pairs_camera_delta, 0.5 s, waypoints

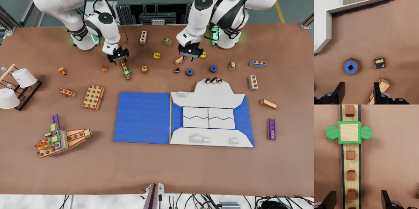R -257 -300 1071, 0 36 93, -92 36 -14, 71. L 185 -276 903, 1 33 94, -96 -26 10, 47. Camera 936, -2 -33 -94

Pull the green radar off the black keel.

R: position x=+13 y=+4 z=+15 rotation rx=+1.0 ry=+2.0 rz=+0.5 | L: position x=+0 y=+0 z=+0 rotation rx=-0.1 ry=+0.0 rz=+0.0 grip=+1
